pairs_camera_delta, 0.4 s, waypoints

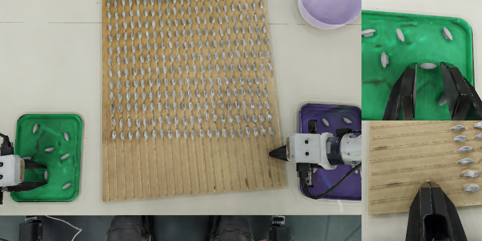R 184 66 710, -73 11 67, 3 -98 20, 0. L -267 104 695, 70 11 70, 7 97 -22, 24. Camera 721, 1 -22 -98

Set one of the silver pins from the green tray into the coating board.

R: position x=+1 y=+7 z=+8 rotation rx=-1.5 ry=+1.0 rz=+0.2 | L: position x=+1 y=+5 z=+3 rotation rx=-0.7 ry=+0.1 rz=+0.7 grip=+1
